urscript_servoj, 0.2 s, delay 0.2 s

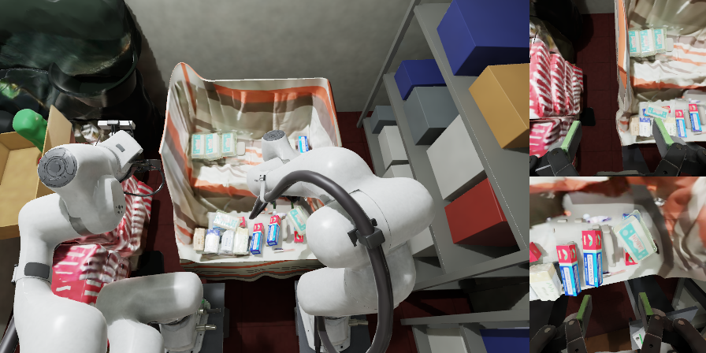R joints 2 0 20 -147 -1 129 29, 340 -120 93, -28 -12 -95, -8 -99 15, 64. L joints 5 -64 7 -160 2 127 11, 350 313 404, 51 1 -86, 1 -100 -1, 91. Camera -82 -38 1125, 47 -1 -88, -3 -100 0
servoj([0.0270, 0.0020, 0.3470, -2.5596, -0.0140, 2.2549, 0.5140]) # right
rq_move(76) # right
servoj([0.0912, -1.1113, 0.1200, -2.7874, 0.0339, 2.2141, 0.1907]) # left
rq_move(0) # left

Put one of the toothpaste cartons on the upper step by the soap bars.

servoj([0.1190, 0.5419, 0.3194, -2.2806, -0.0923, 2.2067, 0.7089]) # right
rq_move(77) # right
